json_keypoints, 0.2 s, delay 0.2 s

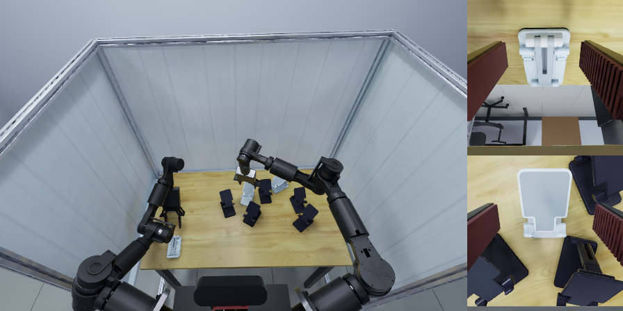R 579 -93 169, 28 -11 -95, -35 -94 0, 79. L 388 316 71, -59 -2 -81, 3 -100 0, 61. Camera -126 -11 1244, 65 0 -76, -2 -100 -1
{"right": {"points": [545.3, -80.2, 283.2, 596.1, -46.8, 168.6, 561.7, -139.2, 168.9]}, "left": {"points": [458.2, 318.0, 168.4, 388.8, 275.4, 71.3, 386.7, 356.7, 71.3]}}

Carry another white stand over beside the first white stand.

{"right": {"points": [564.1, -82.8, 205.4, 615.2, -48.7, 90.9, 580.6, -142.4, 91.1]}, "left": {"points": [458.8, 319.2, 166.5, 389.7, 275.8, 69.3, 387.2, 358.2, 69.2]}}
